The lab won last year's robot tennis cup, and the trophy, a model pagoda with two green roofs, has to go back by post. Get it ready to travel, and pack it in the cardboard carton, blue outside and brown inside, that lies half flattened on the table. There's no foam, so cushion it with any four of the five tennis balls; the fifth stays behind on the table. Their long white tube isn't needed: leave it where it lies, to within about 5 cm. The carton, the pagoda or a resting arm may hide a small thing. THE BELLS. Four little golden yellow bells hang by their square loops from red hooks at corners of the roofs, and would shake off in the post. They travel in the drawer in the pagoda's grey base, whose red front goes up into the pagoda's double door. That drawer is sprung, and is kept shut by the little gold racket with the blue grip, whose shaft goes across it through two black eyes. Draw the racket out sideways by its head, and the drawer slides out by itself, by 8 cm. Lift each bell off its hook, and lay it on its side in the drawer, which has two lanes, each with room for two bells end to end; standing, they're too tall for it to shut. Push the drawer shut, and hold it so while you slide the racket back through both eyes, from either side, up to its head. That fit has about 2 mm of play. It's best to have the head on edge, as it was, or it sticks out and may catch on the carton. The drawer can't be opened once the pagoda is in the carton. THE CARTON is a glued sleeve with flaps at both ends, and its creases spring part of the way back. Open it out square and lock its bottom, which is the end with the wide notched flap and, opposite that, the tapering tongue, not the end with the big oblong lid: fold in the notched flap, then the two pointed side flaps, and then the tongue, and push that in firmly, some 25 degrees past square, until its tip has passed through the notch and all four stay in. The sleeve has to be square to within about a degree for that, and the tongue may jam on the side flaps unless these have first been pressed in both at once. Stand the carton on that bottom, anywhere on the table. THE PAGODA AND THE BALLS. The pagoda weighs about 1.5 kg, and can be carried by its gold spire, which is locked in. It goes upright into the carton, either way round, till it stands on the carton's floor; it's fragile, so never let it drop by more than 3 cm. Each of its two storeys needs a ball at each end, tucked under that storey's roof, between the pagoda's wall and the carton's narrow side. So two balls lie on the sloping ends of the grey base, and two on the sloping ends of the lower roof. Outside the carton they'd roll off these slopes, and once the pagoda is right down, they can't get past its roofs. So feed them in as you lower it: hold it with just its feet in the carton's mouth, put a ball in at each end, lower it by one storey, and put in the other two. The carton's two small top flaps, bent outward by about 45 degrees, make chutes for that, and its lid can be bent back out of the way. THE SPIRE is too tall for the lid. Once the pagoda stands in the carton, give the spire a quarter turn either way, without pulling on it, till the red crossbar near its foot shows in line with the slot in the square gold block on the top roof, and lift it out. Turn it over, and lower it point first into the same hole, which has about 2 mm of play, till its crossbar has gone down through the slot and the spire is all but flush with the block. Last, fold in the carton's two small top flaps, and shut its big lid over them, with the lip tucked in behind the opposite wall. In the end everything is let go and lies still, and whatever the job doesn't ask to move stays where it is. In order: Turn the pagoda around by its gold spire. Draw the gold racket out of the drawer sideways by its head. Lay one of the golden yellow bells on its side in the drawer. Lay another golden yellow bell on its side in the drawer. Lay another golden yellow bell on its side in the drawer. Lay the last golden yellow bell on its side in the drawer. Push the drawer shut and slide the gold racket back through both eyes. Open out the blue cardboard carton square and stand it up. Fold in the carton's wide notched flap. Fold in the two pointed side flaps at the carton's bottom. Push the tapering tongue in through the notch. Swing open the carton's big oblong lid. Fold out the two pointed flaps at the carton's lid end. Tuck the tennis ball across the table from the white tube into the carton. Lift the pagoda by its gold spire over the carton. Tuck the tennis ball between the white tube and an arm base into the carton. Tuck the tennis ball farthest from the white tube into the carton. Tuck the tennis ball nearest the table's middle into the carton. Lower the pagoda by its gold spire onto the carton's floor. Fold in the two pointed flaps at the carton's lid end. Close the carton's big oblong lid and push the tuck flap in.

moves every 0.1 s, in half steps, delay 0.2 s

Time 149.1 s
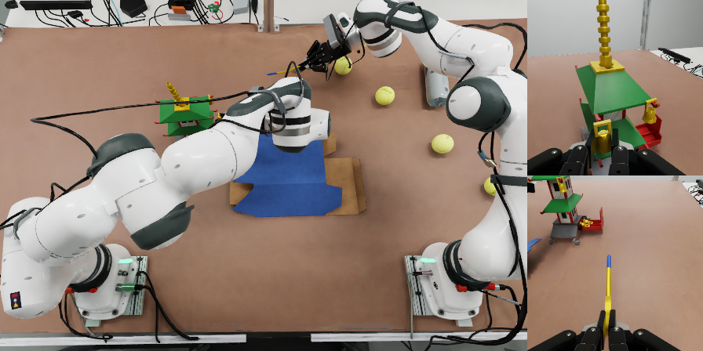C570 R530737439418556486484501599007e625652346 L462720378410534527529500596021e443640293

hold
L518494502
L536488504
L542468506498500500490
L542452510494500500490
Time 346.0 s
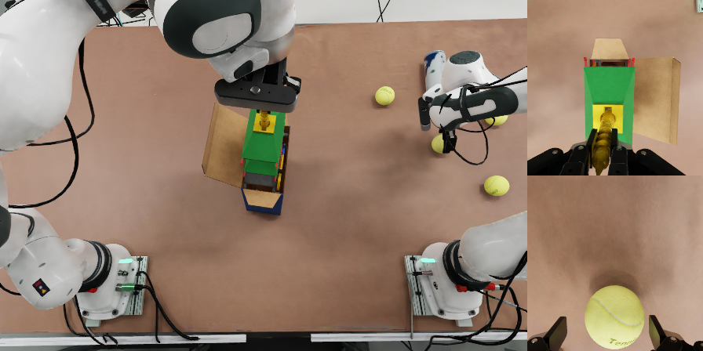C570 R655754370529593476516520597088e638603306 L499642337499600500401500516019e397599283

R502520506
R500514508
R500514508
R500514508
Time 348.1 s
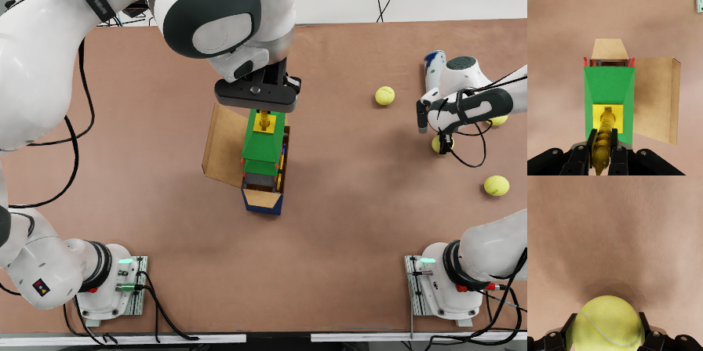C570 R656759370529593476518519596068e639605310 L499642337499600500401500516019e397599283

R492422494
R484446490
R480474486498500506490
R478490482496502508490
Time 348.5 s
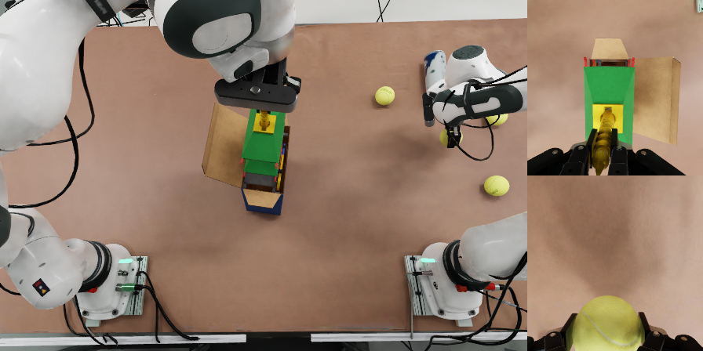C570 R659748372532592477518518597068e638602304 L499642337499600500401499516019e397599283

R480496480496502508490
R480496482498502508490
R484496484498500506490
R490494488
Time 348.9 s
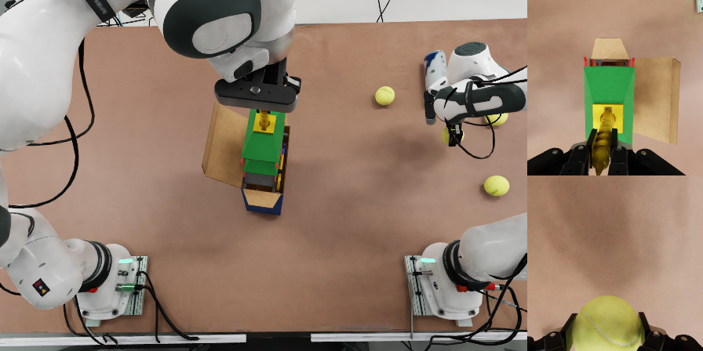C570 R658747372531592476518519597068e638601302 L499642337499600500401499516019e397599283

R494492492
R498494496
R502496498
hold
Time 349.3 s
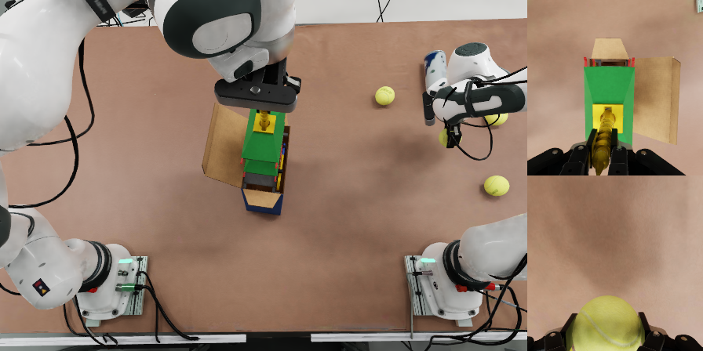C570 R656747370529593475517520596068e638601301 L499642337499600500401499516019e397599283

hold
hold
hold
hold
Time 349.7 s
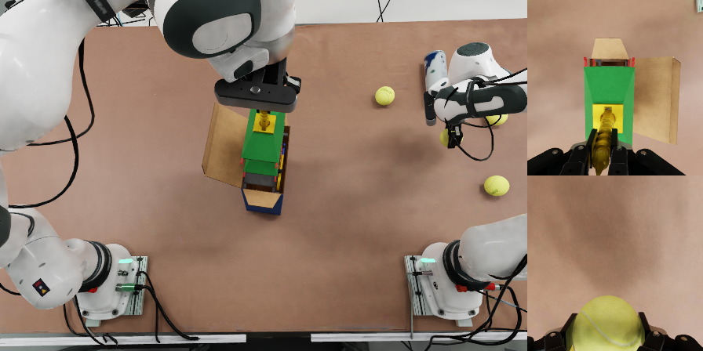C570 R656746370529593476517520596068e638600300 L499642337499600500401499516019e397599283

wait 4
R462476492
R426452482500496500490
R394426468502492498490
R378408458504490498490
R376402444504490496490
R382402434506492496490
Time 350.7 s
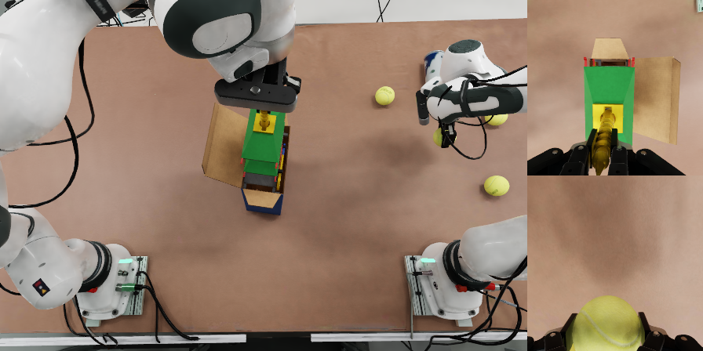C570 R646741368529593475514521597068e636599296 L499642337499600500401499516019e397599283

R400416436506494496490
R416430440506494498490
R428442444504494498490
R454462460
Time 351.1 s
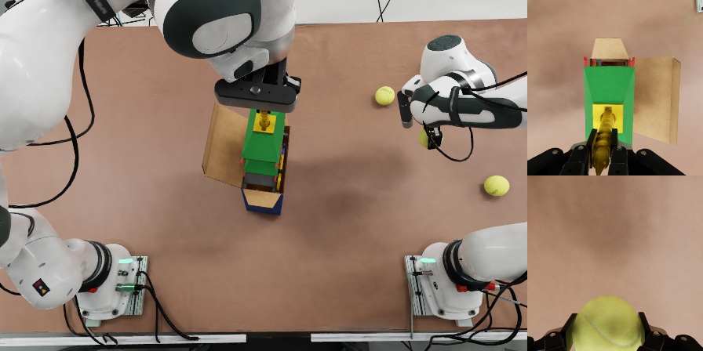C570 R628728360531593478508521598068e633595282 L499642337499600500401499516019e397599283

R454464462504498498490
R448462460504496498490
R436456452504494498490
R448462462506496498490
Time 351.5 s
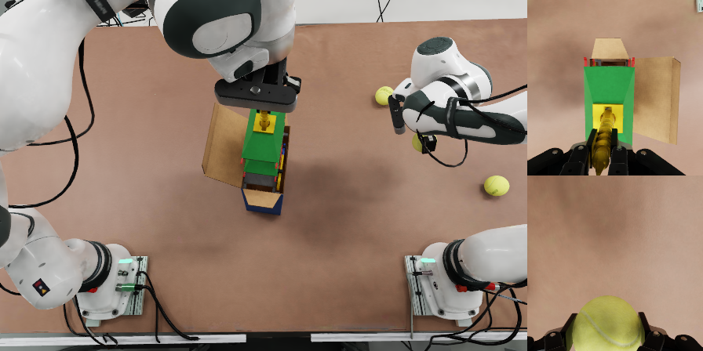C570 R619722354532592480503520598068e632594272 L499642337499600500401499516019e397599283

R448458458506496498490
R448456452506496498490
R440454446506494498490
R452462458506496498490
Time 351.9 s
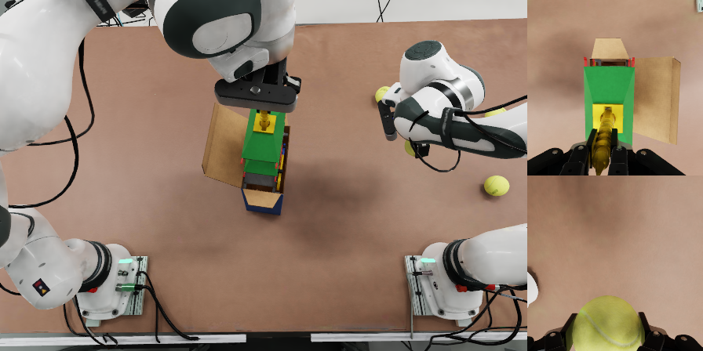C570 R611717348533592481499520598068e632594266 L499642337499600500401499516019e397599283

R450462456506494498490
R448462452506492500490
R440458444506490500490
R452464456506494500490
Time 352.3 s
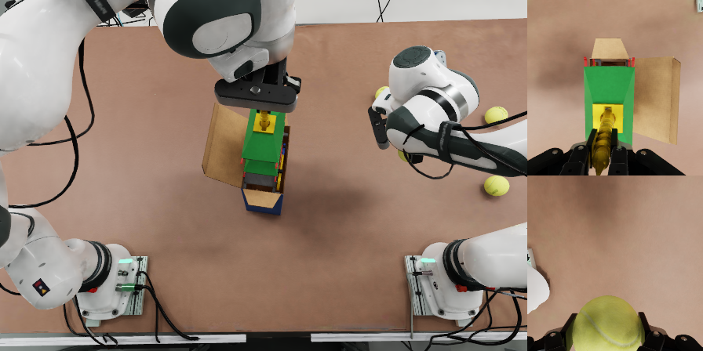C570 R603712341535592484494520598068e633594260 L499642337499600500401499516019e397599283

R450462454508494500490
R446460452506492500490
R438458446506490500490
R450464458506492500490
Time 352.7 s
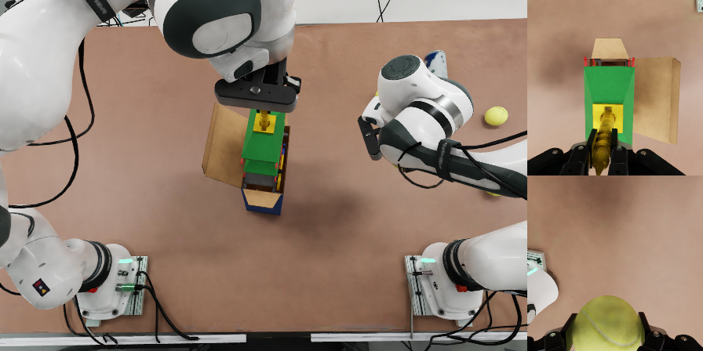C570 R595708334536592487488519597068e634595254 L499642337499600500401499516019e397599283

R446460458506492500490
R440458454506490500490
R432452448506488500490
R442460460506492500490
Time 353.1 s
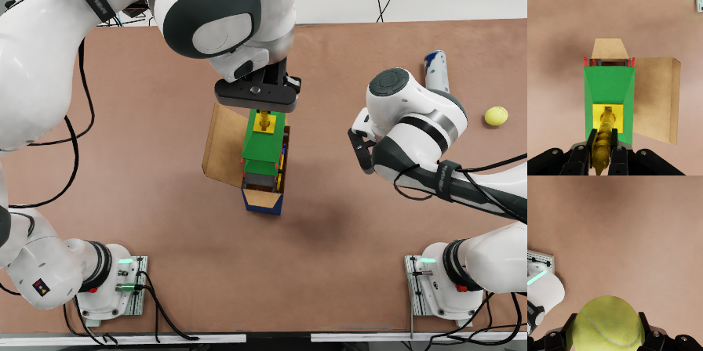C570 R588704327537592490481518596068e636596250 L499642337499600500401499516019e397599283

R440458456506490500490
R438458454504488502490
R430456446504486502490
R442462458504490502490
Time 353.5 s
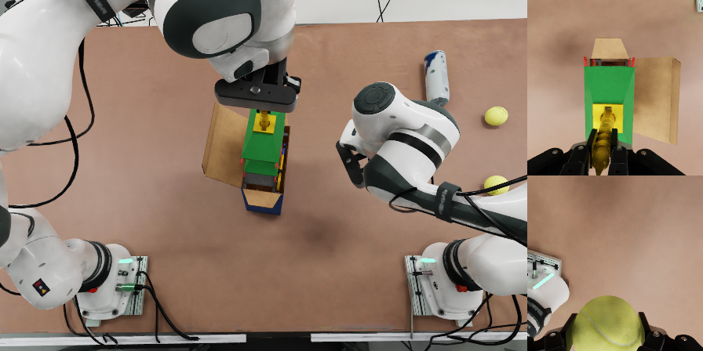C570 R580700319539592495473517595068e637596248 L499642337499600500401499516019e397599283

R440460456506488502490
R436460454506486502490
R426458446506484502490
R438464458504488502490
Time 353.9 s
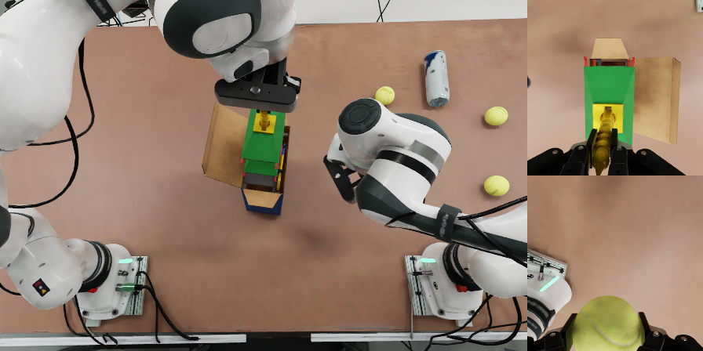C570 R572697312539592499464516592068e638597247 L499642337499600500401499516019e397599283

R434464456504486502490
R428466456504484502490
R418464450504480500490
R430472460502486500490
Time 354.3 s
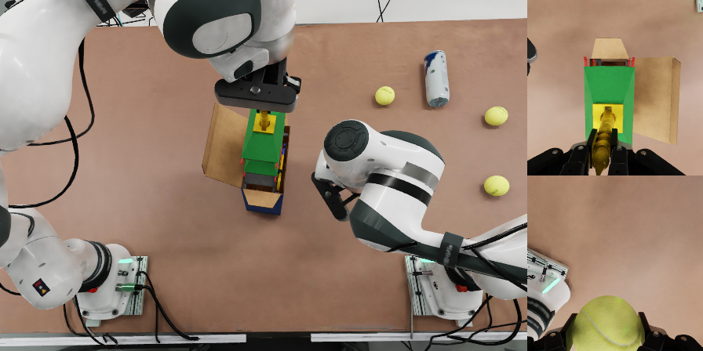C570 R564693305538592506455513588068e638597246 L499642337499600500401499516019e397599283

R426472462502482500490
R420474466502480500490
R410472464502474500490
R426474478504480498490
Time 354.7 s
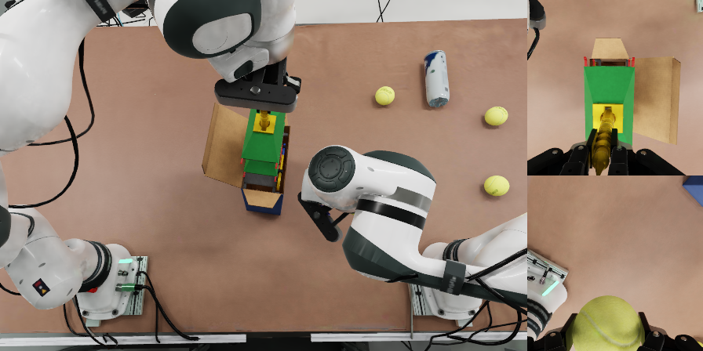C570 R556690298537592511445511583068e637597246 L499642337499600500401499516019e397599283

R422474484506476498490
R416474488506474498490
R410474488508472500490
R398474488508466500490
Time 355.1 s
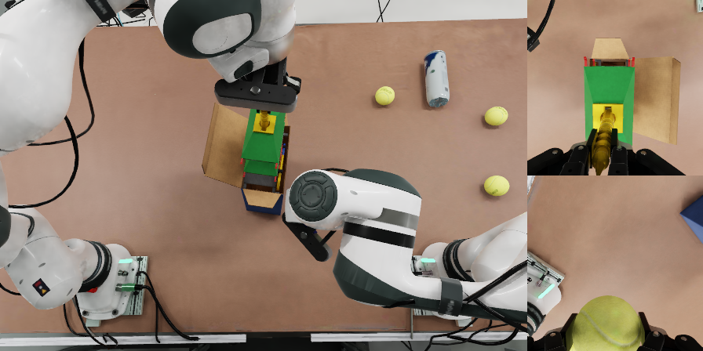C570 R546688292534592516436511576068e634596249 L499642337499600500401499516019e397599283

R390474492508462500490
R396478498506466502490
R390482504504464502490
R384484514504462504490
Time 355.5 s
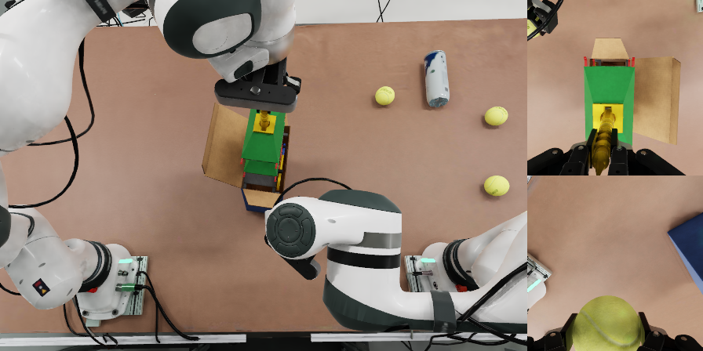C570 R535685288531592525424508564068e629595255 L499642337499600500401499516019e397599283

R392486516504466504490
R388490522504466506490
R384492526504464506490
R392492528504466506490
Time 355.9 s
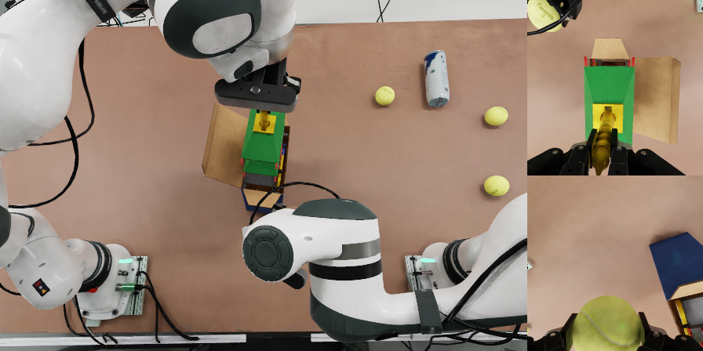C570 R523684288526591532413507550068e622596262 L499642337499600500401499516019e397599283

R390494534504466508490
R386496542504464508490
R388496544504464508490
R398506554502468508490
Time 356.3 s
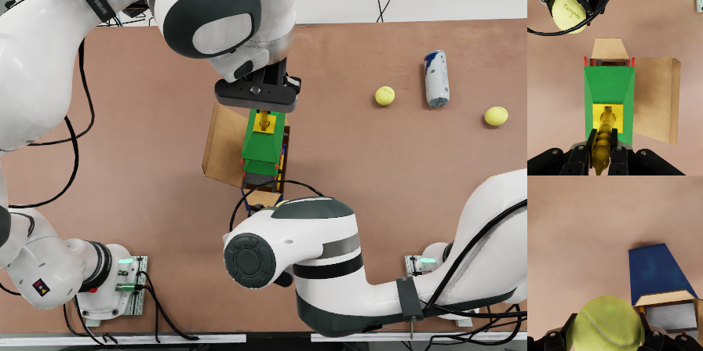C570 R511684291518591538406504534068e616597270 L499642337499600500401499516019e397599283

R408516562502472508490
R428514552502482506490
R452522556502490504490
R466524556502494504490
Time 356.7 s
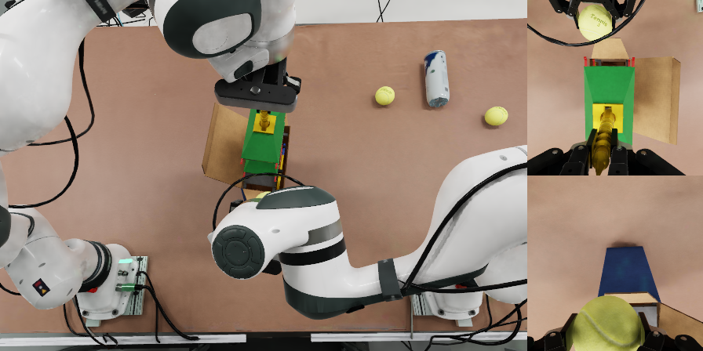C570 R500685297510591540402502519068e611599276 L499642337499600500401499516019e397599283

R474524556504496506490
R478520550504498506490
R482520544506498504490
R486520540506498504490
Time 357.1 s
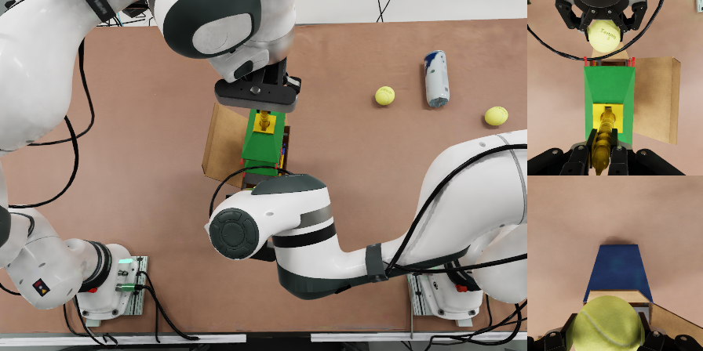C570 R497689302509591539401502516068e609600279 L499642337499600500401499516019e397599283

R484518536506498504490
R484514532506498504490
R484514534506498504490
R484514534506498504490
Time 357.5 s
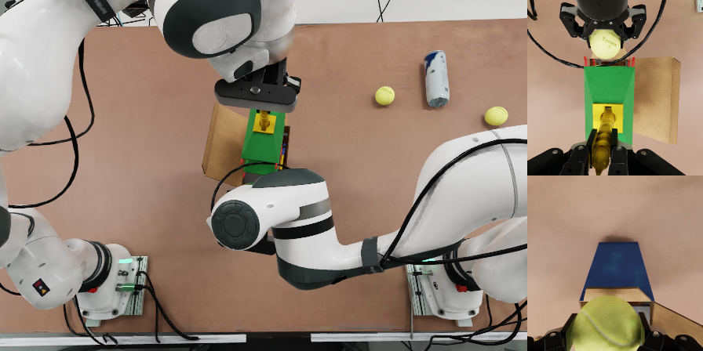C570 R498691305509591540401503516068e608600280 L499642337499600500401499516019e397599283

R484516536506498506490
R484516536504498506490
R484512530504498504490
R484508526506498504490
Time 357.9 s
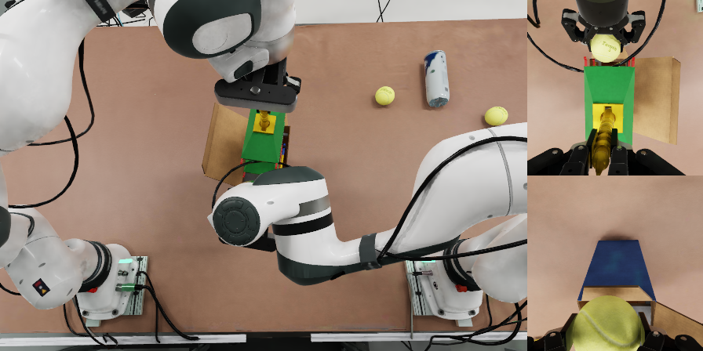C570 R498693307509591540401502516068e608600281 L499642337499600500401499516019e397599283

R484504522506498504490
R482504520506498504490
R482504520506498504521
R482504520506498504521
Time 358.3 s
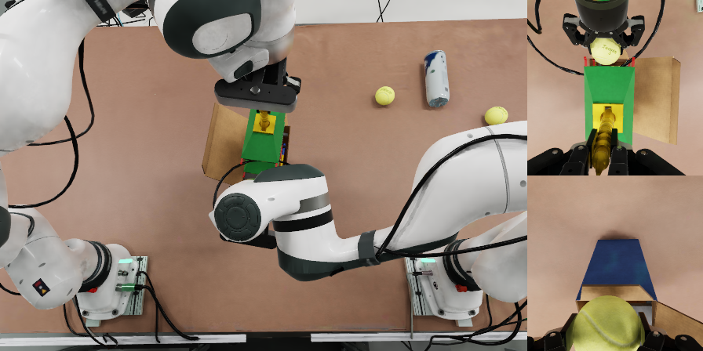C570 R498694308509591539401502516068e608600281 L499642337499600500401499516019e397599283

R484504516504498504521
R488504510502500504517
R494502504
hold
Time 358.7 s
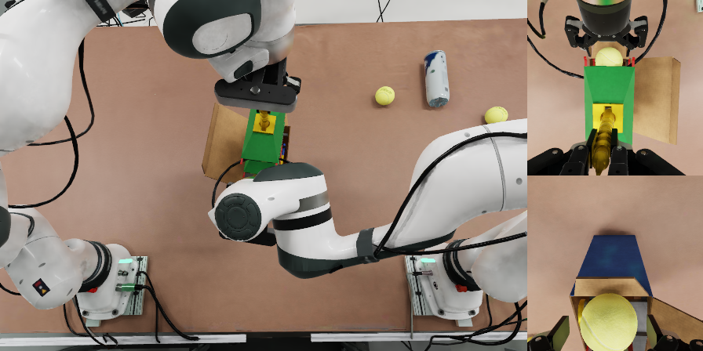C570 R497694310507591542401501515086e608601282 L499642337499600500401499516019e397599283

hold
R500498496
hold
hold
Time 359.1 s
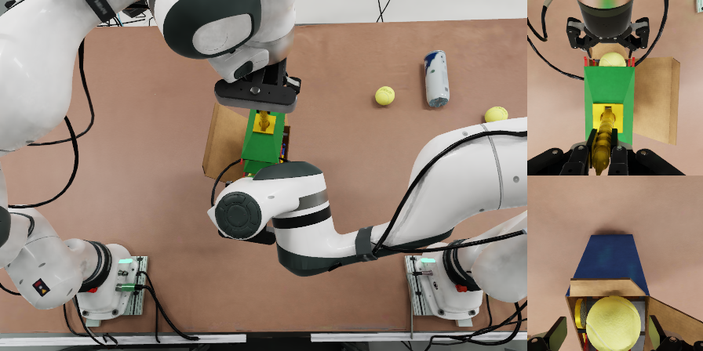C570 R496694311506591542401500515088e607601282 L499642337499600500401499516019e397599283

hold
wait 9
R496468474
R492438450
R498412428
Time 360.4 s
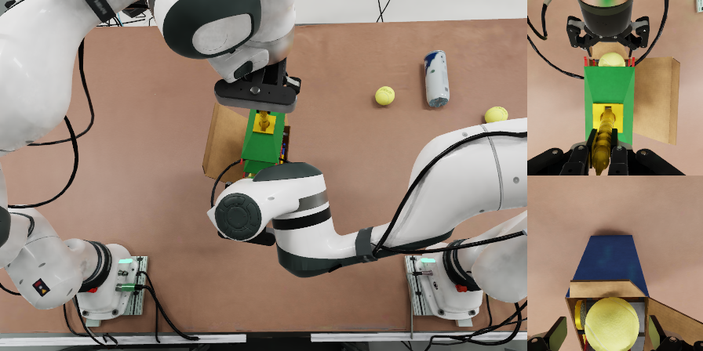C570 R496694310506591542401500515088e607601282 L499642337499600500401499516019e397599283

R506398414498502498500
R540416424494506494500
R570438442490510490500
R592458458488512488500
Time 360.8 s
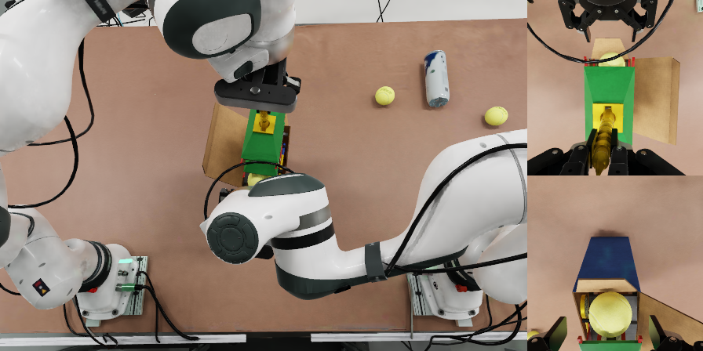C570 R494683302505590544401499514088e609600278 L499642337499600500401499516019e397599283

R574478476490508490500
R582484484490506490500
R594488486490506488500
R608486486488508486500
